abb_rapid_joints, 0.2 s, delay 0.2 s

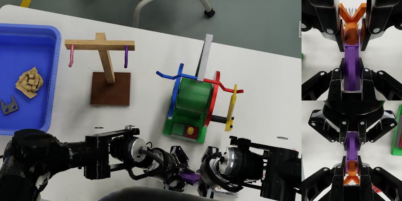R joints 68 -11 -24 81 58 -36 -10, 256 -61 70, -1 17 -99, 100 7 0, 24. L joints -40 0 -5 -58 -23 10 26, 255 -35 17, 3 -65 -76, -100 -5 0, 30. Camera 78 32 1034, 35 9 -93, 25 -97 0
T_ROB_R: MoveAbsJ [68.5,-10.8,-24.4,81.2,58.0,-36.3,-10.1], vmax, fine, tool0;
T_ROB_R: g_MoveTo 24.5;
T_ROB_L: MoveAbsJ [-40.1,0.3,-4.5,-57.8,-23.3,10.3,25.6], vmax, fine, tool0;
T_ROB_L: g_MoveTo 30.2;

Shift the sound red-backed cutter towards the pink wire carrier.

T_ROB_R: MoveAbsJ [68.6,-10.4,-24.3,81.0,58.1,-35.9,-10.5], vmax, fine, tool0;
T_ROB_R: g_MoveTo 61.8;
T_ROB_L: MoveAbsJ [-40.3,0.3,-4.6,-57.7,-23.4,10.2,25.8], vmax, fine, tool0;
T_ROB_L: g_MoveTo 48.2;
